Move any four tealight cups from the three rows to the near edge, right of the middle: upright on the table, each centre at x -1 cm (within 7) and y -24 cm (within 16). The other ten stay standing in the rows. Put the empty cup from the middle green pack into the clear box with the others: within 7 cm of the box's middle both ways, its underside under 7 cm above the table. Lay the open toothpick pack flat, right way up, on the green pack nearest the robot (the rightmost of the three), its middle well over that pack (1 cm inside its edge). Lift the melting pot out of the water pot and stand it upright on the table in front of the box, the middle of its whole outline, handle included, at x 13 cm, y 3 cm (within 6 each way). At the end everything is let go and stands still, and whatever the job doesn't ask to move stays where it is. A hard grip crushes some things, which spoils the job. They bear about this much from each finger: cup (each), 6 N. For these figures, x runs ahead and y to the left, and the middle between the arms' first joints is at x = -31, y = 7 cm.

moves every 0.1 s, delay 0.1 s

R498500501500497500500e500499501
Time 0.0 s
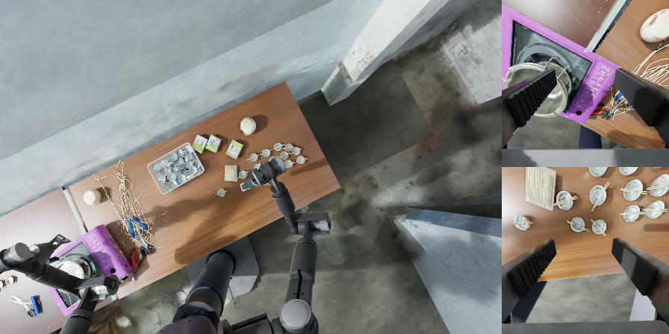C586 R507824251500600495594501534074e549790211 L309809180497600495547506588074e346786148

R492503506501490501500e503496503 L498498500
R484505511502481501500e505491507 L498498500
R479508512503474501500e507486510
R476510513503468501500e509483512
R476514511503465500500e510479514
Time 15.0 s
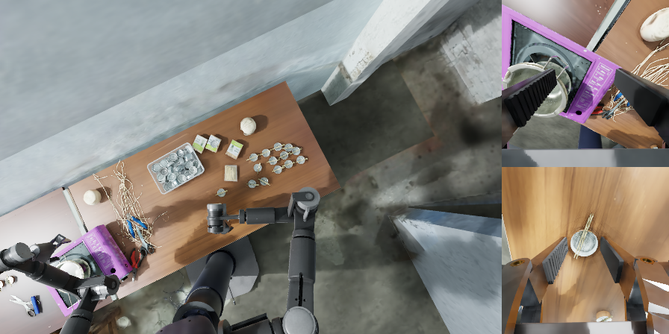C586 R470853209500600501435500576047e549767226 L309809180497600495547506588074e346786148

R501483505e500483508
R503488508e504482508
R503494506
R501498503
hold
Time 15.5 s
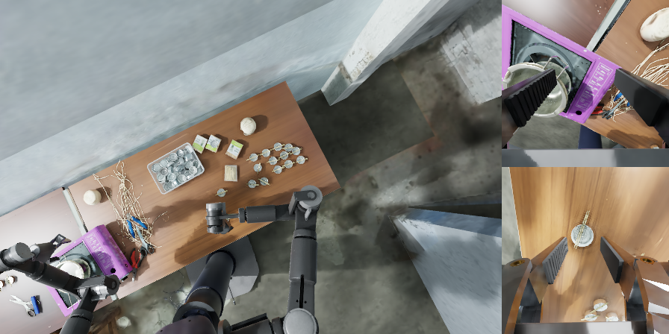C586 R470847210500600501435499576047e549762228 L309809180497600495547506588074e346786148

hold
hold
hold
hold
hold
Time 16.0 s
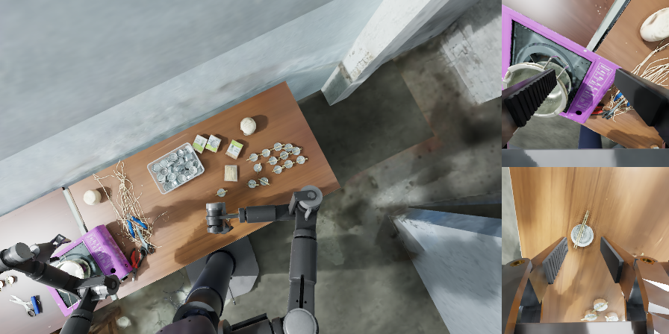C586 R470847210500600501435499576047e549762229 L309809180497600495547506588074e346786148

hold
hold
hold
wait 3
R508502511499504499500e508495501
R530507541498515498500e529482502
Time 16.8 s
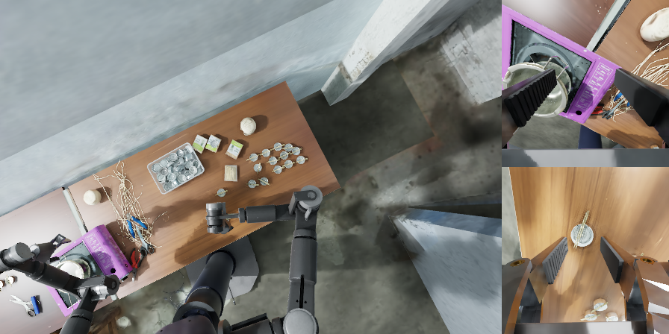C586 R471847211500600500436500577047e551760228 L309809180497600495547506588074e346786148

R556508574499526497500e551468501
R574504592501533498500e562461496
R575497590503533500500e559463491
R556495561503522501500e540476491
R528497526501509500500e518489495
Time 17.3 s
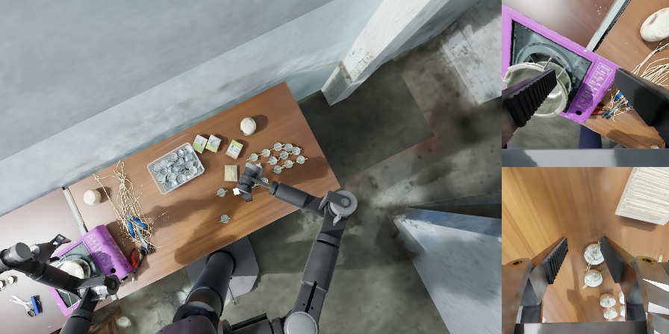C586 R496849245501600499474501597047e572747228 L309809180497600495547506588074e346786148

R508499506
hold
hold
hold
R498505499
R496511498
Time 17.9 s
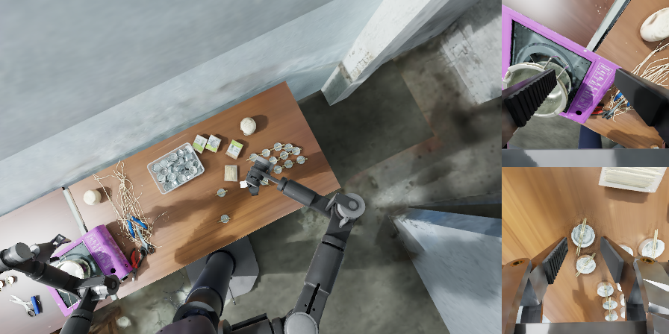C586 R503848252500600500483500598047e577744227 L309809180497600495547506588074e346786148

R497509498
R499509498
R500511499
R500509499
R500507499
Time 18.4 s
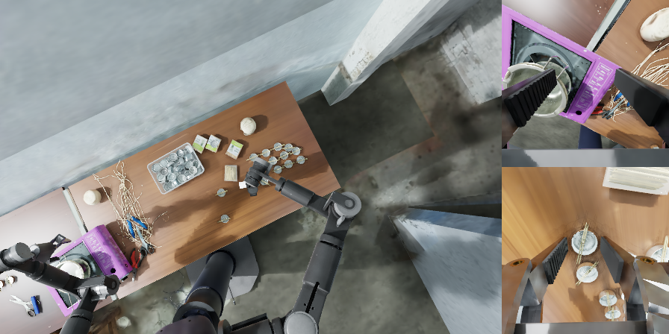C586 R501853251500600500483500598047e575746227 L309809180497600495547506588074e346786148

R500506500
R500504499500500500489
R500501499500500500489
R500500499500500500491
R501501500
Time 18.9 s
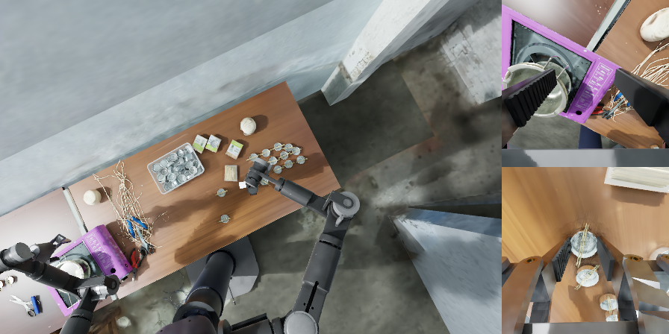C586 R501855251500600500483500598036e575747227 L309809180497600495547506588074e346786148

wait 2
R500496500
R500492500
R500485500
R500479501
R498483499
R497488495
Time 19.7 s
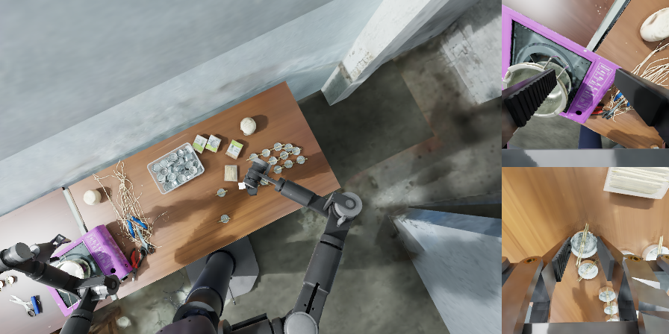C586 R501849250501600500482500598036e575745227 L309809180497600495547506588074e346786148

R498494496
R499498500
hold
hold
R498501496e499501500
R492504483500501499500e496505501
